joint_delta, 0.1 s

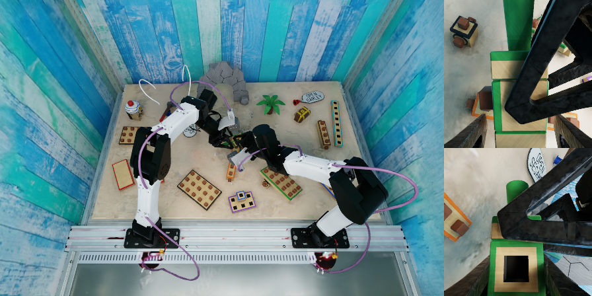R joints 39 91 47 12 -4 -103, 343 -15 127, 61 59 -53, 26 49 84, 31. L joints -25 121 100 -60 45 56, 345 11 116, -21 -69 -69, -96 2 27, 54. Camera -152 25 943, 49 2 -87, 0 -100 -2

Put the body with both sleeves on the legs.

R500500500500500500469 L508498507483501511501
